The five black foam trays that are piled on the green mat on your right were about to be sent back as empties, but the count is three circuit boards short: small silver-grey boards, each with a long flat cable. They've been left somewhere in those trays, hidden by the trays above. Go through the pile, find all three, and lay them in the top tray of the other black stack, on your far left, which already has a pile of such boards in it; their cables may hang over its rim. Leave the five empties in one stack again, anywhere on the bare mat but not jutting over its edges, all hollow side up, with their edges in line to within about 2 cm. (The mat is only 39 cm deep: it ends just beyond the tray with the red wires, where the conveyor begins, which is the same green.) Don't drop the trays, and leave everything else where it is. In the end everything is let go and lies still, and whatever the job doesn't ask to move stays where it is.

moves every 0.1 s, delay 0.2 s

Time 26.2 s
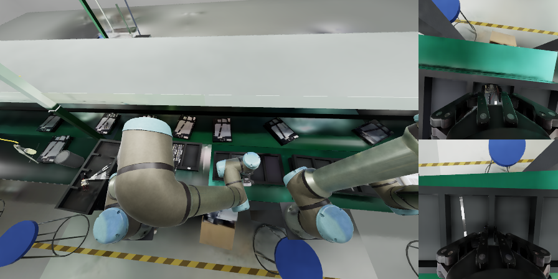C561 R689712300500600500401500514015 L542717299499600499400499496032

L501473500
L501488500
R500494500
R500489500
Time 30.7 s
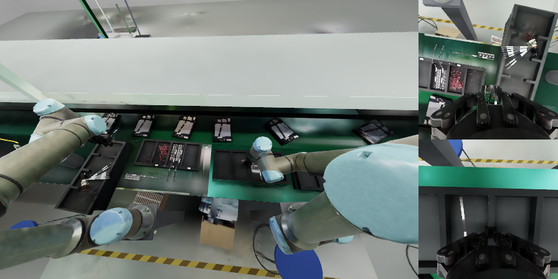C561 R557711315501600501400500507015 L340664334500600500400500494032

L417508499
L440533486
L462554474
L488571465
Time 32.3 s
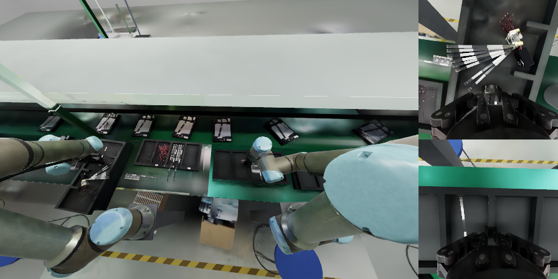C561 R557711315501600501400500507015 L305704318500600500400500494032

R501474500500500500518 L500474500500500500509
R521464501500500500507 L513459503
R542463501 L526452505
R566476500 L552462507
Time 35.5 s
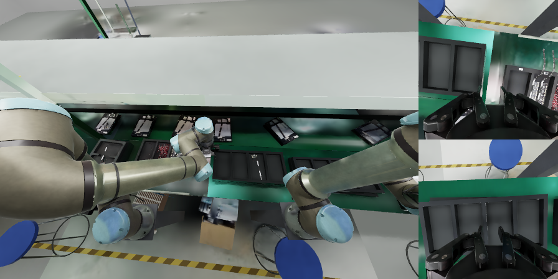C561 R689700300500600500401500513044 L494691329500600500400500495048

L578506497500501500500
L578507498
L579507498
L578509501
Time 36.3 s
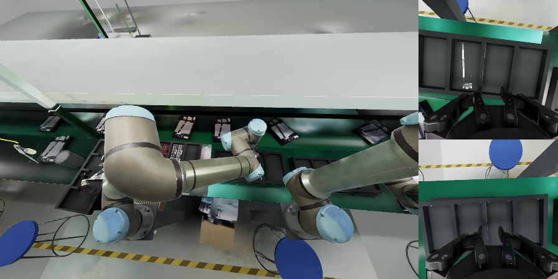C561 R689700300500600500401500513044 L551696329500600500400500496048

L541509506
L520505503
L509503501
hold
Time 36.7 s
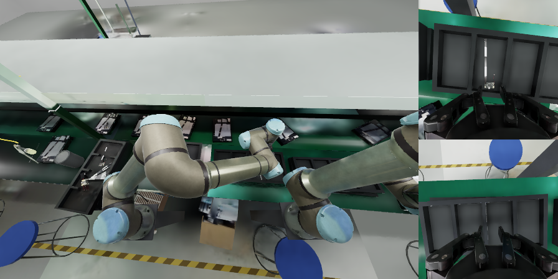C561 R689700300500600500401500513044 L570699331500600500400500496048

hold
R505506503500499500540 L500509500
R510512506500497500540 L499517500
R513524508500494500540 L499526500
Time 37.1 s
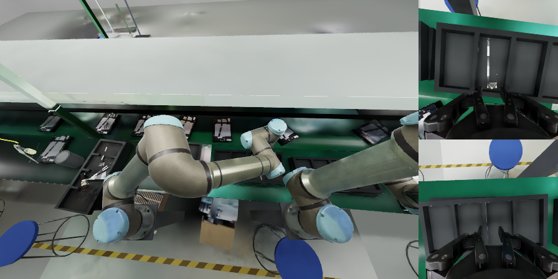C561 R689700300500600500401500513045 L571700331500600500400500496048

R511530507500492500530 L499529500
R506534504499494501518 L499526500
R503532502499497501506 L499520500
R500525500 L499510500
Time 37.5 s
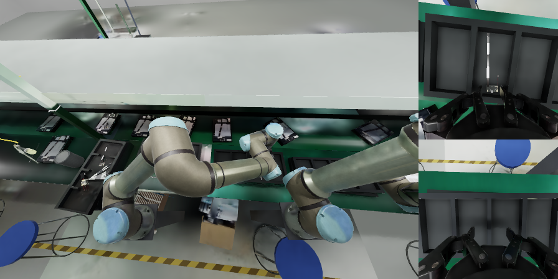C561 R693708302500600500400500506085 L571709331500600500400500496048

R500519499 L500505500
R499509499
R499505499
hold
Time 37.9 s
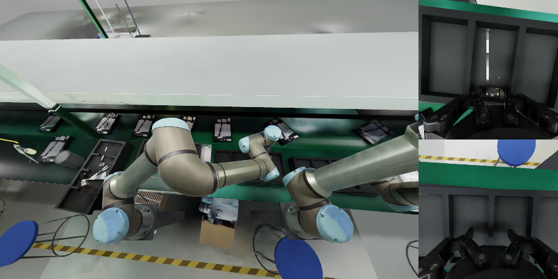C561 R693717303500600500400500504088 L570712331500600500400500496048

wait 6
L500501500
L500502500
L500502500
L500503500
L500503500
L500503500
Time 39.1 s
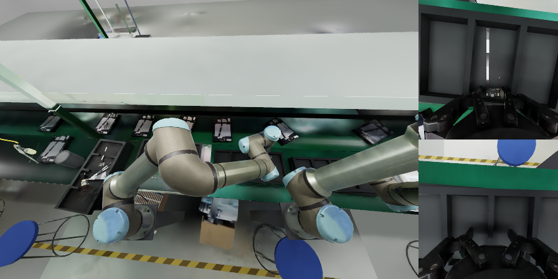C561 R693717303500600499400500504088 L570713331500600500400500496048

L500500500
hold
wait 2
R500501500500500500460 L499499500500500500460
R500502500500500500460 L499499500500500500460
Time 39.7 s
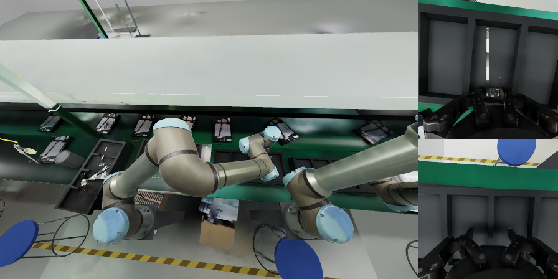C561 R693717303500600499400500504088 L571713331500600500400500496048

R500503500501500500460 L499499500500500500460
R500503500500500500460 L499498500500500500468
R500502500500500500460 L499498500500500500468
R500501501500500499460 L499497500500500500468
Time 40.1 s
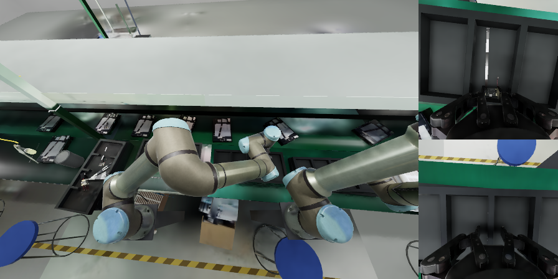C561 R693718302500600500400500504050 L571713331500600500400500496032

R500500501500500499470 L500486500
R500500501500500500485 L500475500
R500499501500500501485 L500462500
R500499501501500500485 L501458500
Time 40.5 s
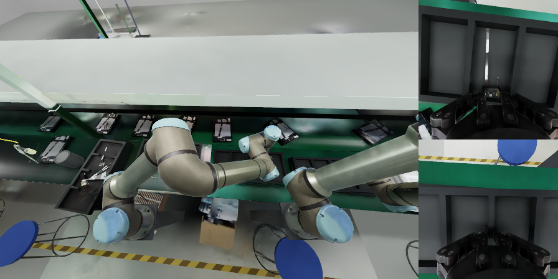C561 R693718302500600499400500504015 L570711331500600500400500496032

L501470500
L501486500
R500488500
R500477500
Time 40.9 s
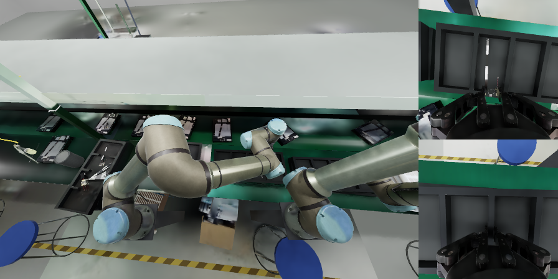C561 R693718303500600500400500504015 L570699331500600500400500496032

R501466500
R501463500
R502475500
R502489500
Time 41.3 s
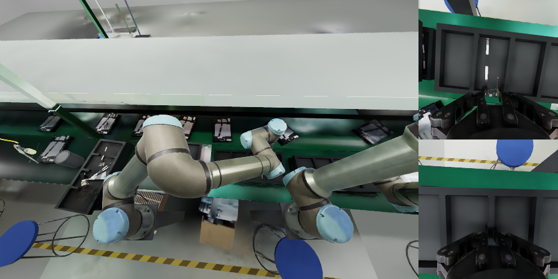C561 R693710302500600500400500504015 L570699331500600500400500496032

hold
hold
hold
hold
hold
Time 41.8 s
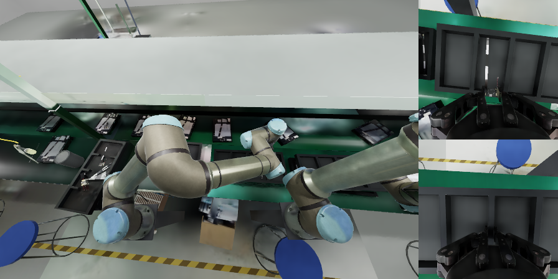C561 R693706302500600500400500504015 L570699331500600500400500496032

hold
R499489500 L500489500
R499479500 L500478500
R489466502 L500459501
R478462503 L501448501
R453471505 L487437501
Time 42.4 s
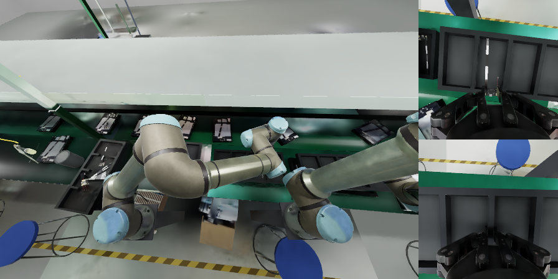C561 R693701302500600500400500504015 L570694331500600500400500496032

R436485506 L472434501
R422497507 L443454501500502500490
R421498508 L427476501
R420500507 L414494501500503500490
